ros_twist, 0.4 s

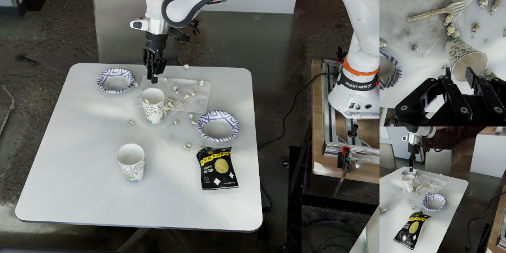R 711 158 152, 7 36 -93, -68 70 22, 32. Camera 351 1224 1105, 14 -66 -73, -98 -20 0

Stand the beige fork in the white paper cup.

twist: {linear: {x: 0.020, y: -0.101, z: -0.035}, angular: {x: -0.23, y: 0.48, z: -0.89}}
gripper: {position: 0.032}
